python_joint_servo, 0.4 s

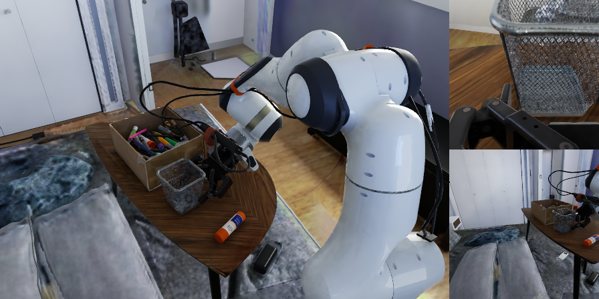R joints -21 14 5 -127 59 99 37, 480 89 26, -7 90 -42, 100 8 0, 88. Camera -141 433 739, 63 -47 -62, -59 -80 1
arm.servo_j([-0.359, 0.247, 0.091, -2.213, 1.024, 1.720, 0.638])
arm.gripper.move(0.088)

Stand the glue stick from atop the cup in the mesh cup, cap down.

arm.servo_j([-0.399, 0.251, 0.054, -2.165, 0.957, 1.639, 0.641])
